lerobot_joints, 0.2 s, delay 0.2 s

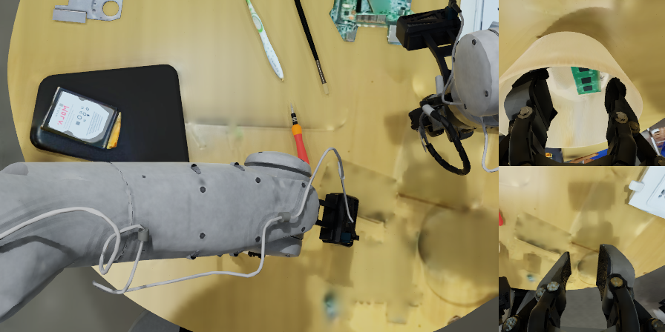R joints 13 -44 -24 -89 14 30 67, 437 -256 131, 0 0 -100, 19 -98 0, 28. L joints -9 -97 42 -80 0 -14 -47, 307 -27 30, -6 1 -100, -98 17 6, 55. Camera 292 -8 851, 12 0 -99, 0 -100 0
{"right_j1.pos": 12.6, "right_j2.pos": -43.7, "right_j3.pos": -24.3, "right_j4.pos": -89.4, "right_j5.pos": 13.6, "right_j6.pos": 30.2, "right_j7.pos": 67.1, "right_grip.pos": 24, "left_j1.pos": -8.8, "left_j2.pos": -97.3, "left_j3.pos": 41.9, "left_j4.pos": -80.4, "left_j5.pos": 0.3, "left_j6.pos": -13.9, "left_j7.pos": -46.5, "left_grip.pos": 46}

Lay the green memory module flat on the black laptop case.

{"right_j1.pos": 12.6, "right_j2.pos": -43.7, "right_j3.pos": -24.3, "right_j4.pos": -89.4, "right_j5.pos": 13.6, "right_j6.pos": 30.2, "right_j7.pos": 67.1, "right_grip.pos": 24, "left_j1.pos": -5.8, "left_j2.pos": -96.9, "left_j3.pos": 41.3, "left_j4.pos": -78.8, "left_j5.pos": 2.8, "left_j6.pos": -13.9, "left_j7.pos": -47.1, "left_grip.pos": 47}
